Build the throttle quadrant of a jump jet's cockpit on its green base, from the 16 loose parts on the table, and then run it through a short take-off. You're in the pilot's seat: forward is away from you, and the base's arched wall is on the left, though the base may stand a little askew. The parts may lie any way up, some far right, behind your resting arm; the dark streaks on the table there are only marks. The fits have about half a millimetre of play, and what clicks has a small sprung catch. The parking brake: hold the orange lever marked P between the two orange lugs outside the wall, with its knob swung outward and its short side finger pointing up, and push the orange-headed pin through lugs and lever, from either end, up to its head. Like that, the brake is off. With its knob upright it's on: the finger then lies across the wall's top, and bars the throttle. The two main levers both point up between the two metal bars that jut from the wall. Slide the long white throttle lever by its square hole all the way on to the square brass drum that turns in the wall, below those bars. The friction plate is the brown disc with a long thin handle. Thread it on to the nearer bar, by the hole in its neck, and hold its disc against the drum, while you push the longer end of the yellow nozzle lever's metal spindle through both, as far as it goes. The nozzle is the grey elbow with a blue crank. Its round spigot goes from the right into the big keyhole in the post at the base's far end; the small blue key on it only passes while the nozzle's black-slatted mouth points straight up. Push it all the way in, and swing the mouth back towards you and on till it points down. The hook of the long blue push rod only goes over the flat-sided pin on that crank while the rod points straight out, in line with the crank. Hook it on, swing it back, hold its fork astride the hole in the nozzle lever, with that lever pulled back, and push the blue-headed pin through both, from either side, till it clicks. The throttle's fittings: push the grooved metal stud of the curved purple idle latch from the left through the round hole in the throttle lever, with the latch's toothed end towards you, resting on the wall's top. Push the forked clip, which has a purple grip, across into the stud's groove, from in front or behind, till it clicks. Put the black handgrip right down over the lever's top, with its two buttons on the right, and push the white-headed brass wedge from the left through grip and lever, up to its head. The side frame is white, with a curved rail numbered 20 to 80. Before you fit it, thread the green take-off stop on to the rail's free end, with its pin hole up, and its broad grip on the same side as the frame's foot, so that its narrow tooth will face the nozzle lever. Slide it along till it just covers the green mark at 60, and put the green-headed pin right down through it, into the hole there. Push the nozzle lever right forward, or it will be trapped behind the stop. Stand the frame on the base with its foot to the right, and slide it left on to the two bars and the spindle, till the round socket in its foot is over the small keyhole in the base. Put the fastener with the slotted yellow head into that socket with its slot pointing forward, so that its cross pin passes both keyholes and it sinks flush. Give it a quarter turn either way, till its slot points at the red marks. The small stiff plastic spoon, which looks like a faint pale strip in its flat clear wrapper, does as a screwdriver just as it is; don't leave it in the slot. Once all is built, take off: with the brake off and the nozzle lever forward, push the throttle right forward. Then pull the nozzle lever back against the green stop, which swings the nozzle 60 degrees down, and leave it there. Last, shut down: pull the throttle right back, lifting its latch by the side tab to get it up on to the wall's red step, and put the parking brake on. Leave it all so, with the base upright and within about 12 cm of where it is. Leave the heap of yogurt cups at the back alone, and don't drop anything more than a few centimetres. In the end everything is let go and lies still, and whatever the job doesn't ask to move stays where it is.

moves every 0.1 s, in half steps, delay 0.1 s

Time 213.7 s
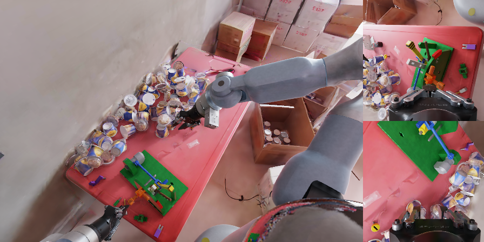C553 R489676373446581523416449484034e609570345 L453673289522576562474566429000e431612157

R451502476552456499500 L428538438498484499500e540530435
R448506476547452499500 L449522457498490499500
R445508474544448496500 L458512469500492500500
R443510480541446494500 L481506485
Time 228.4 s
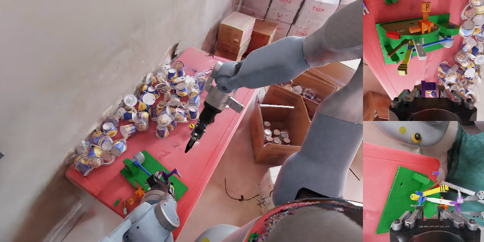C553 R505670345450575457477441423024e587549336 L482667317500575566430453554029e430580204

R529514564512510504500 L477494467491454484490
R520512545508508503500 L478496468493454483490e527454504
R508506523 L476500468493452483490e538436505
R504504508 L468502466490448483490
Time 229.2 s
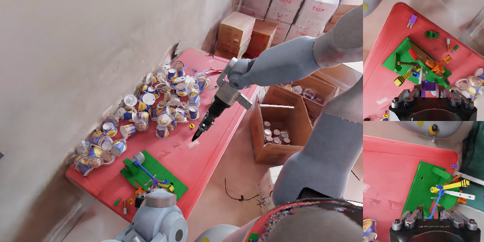C553 R509673355446577465474445421024e591550335 L472670299480588543402485485029e437567206

L468534466487432476490
L470544469488432475490
L482560477489438478490
L486570485489444480490
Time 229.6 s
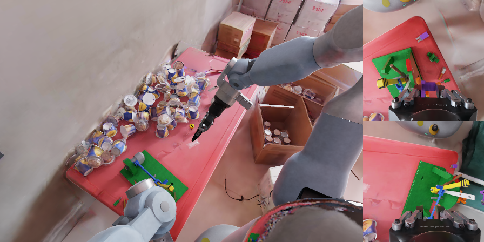C553 R509673355446577465474445421024e591550335 L468679293480595525420499441029e437569211

L501566498493464485490e476548545
L508556510496480492490e480548542
L519544518498492496490
L521534522
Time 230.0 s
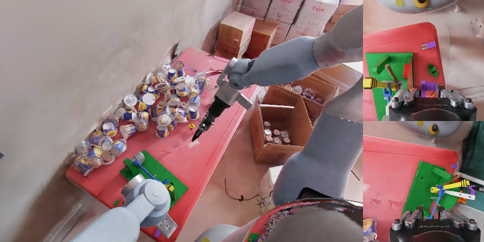C553 R509673355446577465474445421024e591550335 L469691294483597518432501427029e435576219

L513518514
L502506504
hold
hold
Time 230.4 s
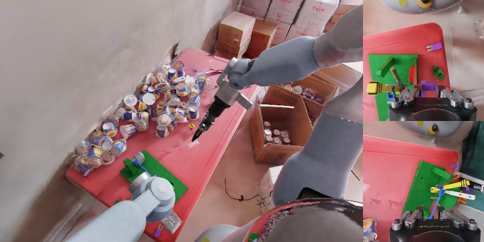C553 R509673355446577465474445421024e591550335 L471693296483597518432502427029e435578224

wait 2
L504500505498500499490
L510500510
L507500507
L503500502e496510502
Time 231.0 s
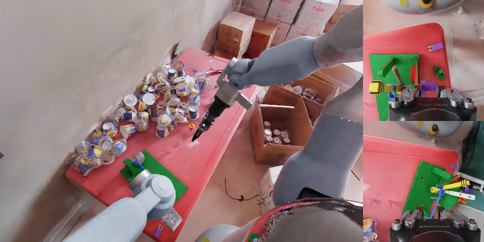C553 R509673355446577465474445421024e591550335 L472693297484597517432501427029e435578225

Le496510499
hold
hold
hold
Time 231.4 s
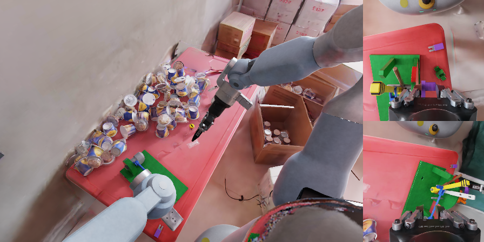C553 R509673355446577465474445421024e591550335 L472693297484597517432501427029e435579225

L504500505
L509500508499502502490
L507500507
L509500508e493520507
L510500510e490526508
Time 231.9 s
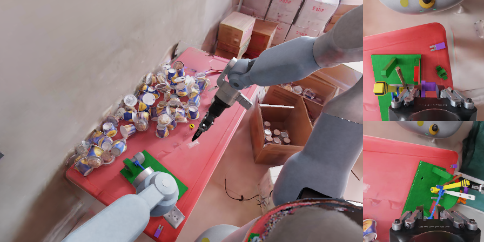C553 R509673355446577465474445421024e591550335 L473693299482597517431500428029e435580227

L512502508
L509500508
L510500510
L509500508e495516507
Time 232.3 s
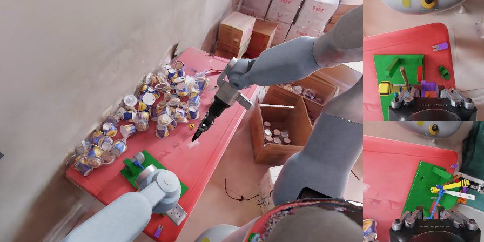C553 R509673355446577465474445421024e591550335 L475693301483597517431501428029e434583229

L509500508e494520505
L512500511
L509500508
L505500503
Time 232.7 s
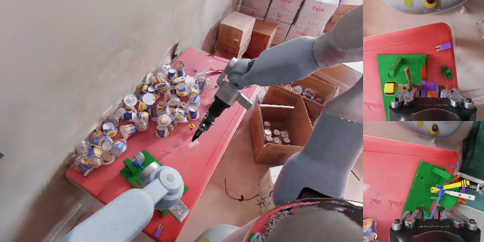C553 R509673355446577465474445421024e591550335 L476693302483597517431500427029e434585230

L504500501
L504500501
L504500501
L504500501
L504500501
L504500501
hold
L499502502505500506490
L496504502510500514490
L497504501506502512490
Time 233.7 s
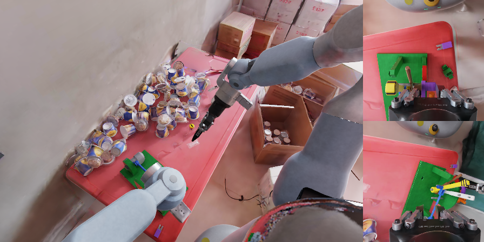C553 R509673355446577465474445421024e591550335 L476693302478596520432500427029e434585231

hold
hold
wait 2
L500500500500500500514
L500500500500500500510
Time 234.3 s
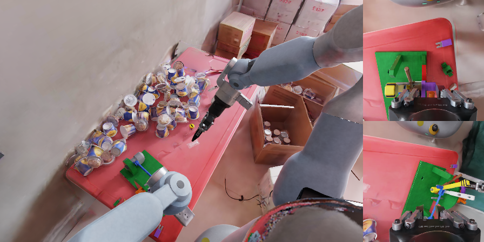C553 R509673355446577465474445421024e591550335 L476694302477595521431499428030e435584233

L500500500500500500508
L495500497
L495500497
L497500498
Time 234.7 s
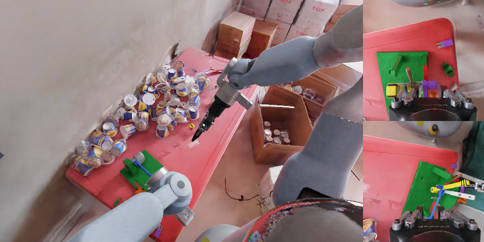C553 R509673355446577465474445421024e591550335 L476694303477595521431499428037e436583232

L496500499
L499480494
L505462489
L507456490
L506460492
L501478496
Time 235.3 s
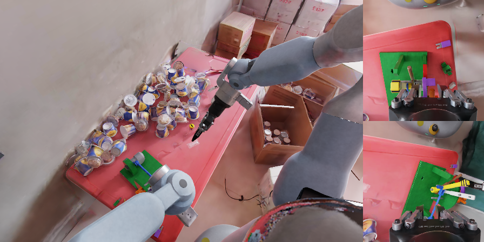C553 R509673355446577465474445421024e591550335 L478686301477595521431499428037e436581231

L497492498
L496500495
L495500497
L497500498
L497500498
L495500497
L495500497
L495500497
L495500497
L495500497
hold
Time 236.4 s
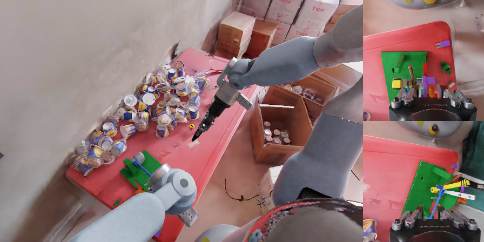C553 R509673355446577465474445421024e591550335 L478685301477595521431499428037e435580228

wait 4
R505508479502496501500 L482496490503496495500
R508516460504492501500 L465494480507492490500
R512530423507482500500 L442490467518486478500
R512538399509474501500 L434490459524482468500
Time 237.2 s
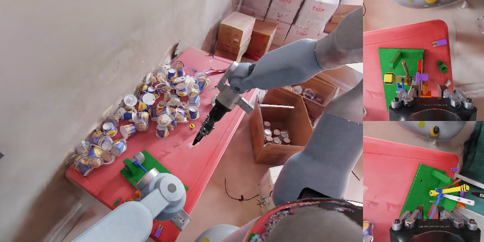C553 R511676348448578465479449417024e592550335 L471683298484595527435510425037e431583212

R503544376512464504500 L426490449527476461500
R495546367517458504500 L429490451531474458500
R484546362518452503500 L423490449532472457500
R478548363519450501500 L422490448534474455500
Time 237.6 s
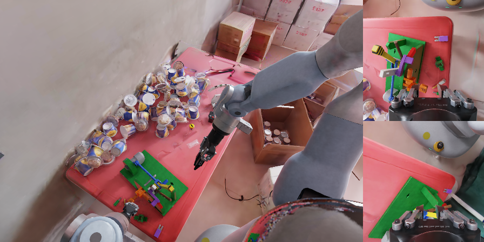C553 R510686324456582462506460408024e589551336 L456681288505588546456544421037e429596173

R471550370520448502500e440522548 L423490456528476463500
R467550372519444504500e414528554 L428494460519480472500
R463544389518448503500 L449494472513488482500
R466540406516454501500 L459498479508490488500
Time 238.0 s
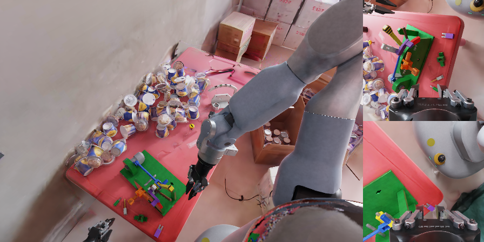C553 R502696301468587462540476412024e573554343 L443679279516578561478563426038e437607149

R464538422516458501500 L481498492503496495500
R461538429516460501500 L491500499
R456538438515460503500
R454538444515460503500 Le501510498
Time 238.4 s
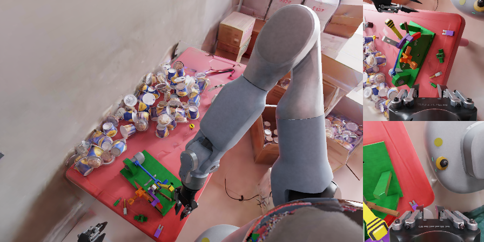C553 R495704287477591465565487425024e546557342 L440679278517576562481565426038e439609146

R440546453519458504500 Le501510498
R428552457522454503500
R426550473518462503500e406558491
R432544489513470502500e438568516
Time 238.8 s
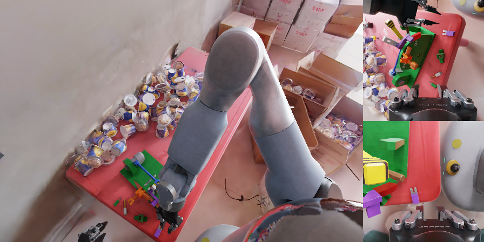C553 R482714280485595474585499447024e524562336 L441679279517576562480565426038e439610146

R454536500506482502500
R475530507503490502500
R500526514e503542538
R513526516e514546551
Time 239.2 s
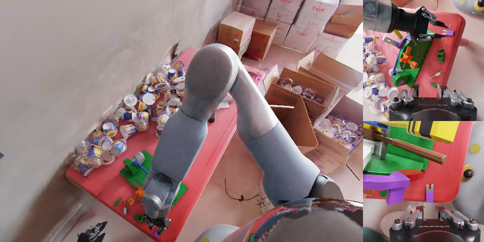C553 R476721282486596476590502456024e518571339 L440679279517576562480565426038e439610146

R511514505
R507504497
hold
hold
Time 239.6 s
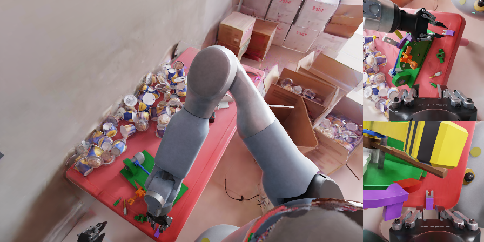C553 R477723283486596475589502455024e519576344 L440679279517576562480565426038e439610146

R501504498
R499508497
R499510497e502526521
R499510497e505532525
R499510494
R498510496
